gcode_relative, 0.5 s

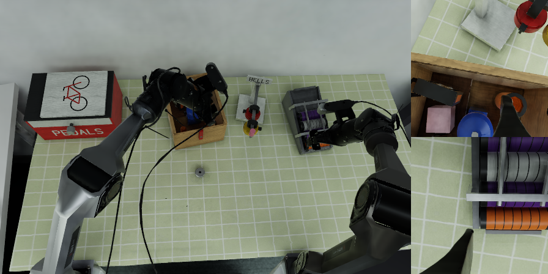R 353 -413 94, 27 4 -96, 15 -99 0, 100. L 435 -76 149, 19 -49 -85, -93 -36 0, 35. Camera -1 -7 909, 41 -6 -91, -5 -100 4

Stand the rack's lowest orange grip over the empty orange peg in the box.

T1 G91 G1 X0.1 Y0.2 Z0.6 A0.0 B0.1 C0.0 S100.4
T2 G91 G1 X0.0 Y0.0 Z0.0 A0.0 B0.0 C0.0 S34.7
